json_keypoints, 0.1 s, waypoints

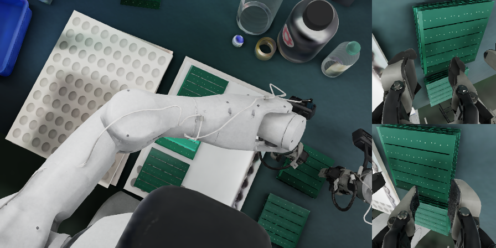R 371 -291 73, 4 37 -93, -7 -92 -37, 37. L 383 -188 74, -3 -38 -93, -7 -92 38, 38. Camera 181 18 1255, 14 6 -99, 41 -91 0
{"right": {"points": [366.5, -335.7, 184.5, 373.2, -264.6, 83.9, 368.9, -317.6, 62.5]}, "left": {"points": [386.0, -142.8, 184.8, 380.7, -214.7, 84.5, 385.0, -161.1, 62.7]}}

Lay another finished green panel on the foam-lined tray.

{"right": {"points": [366.8, -336.1, 184.7, 372.6, -265.6, 83.7, 368.6, -318.4, 62.7]}, "left": {"points": [382.3, -144.7, 183.9, 378.0, -216.2, 83.5, 381.7, -163.6, 62.1]}}
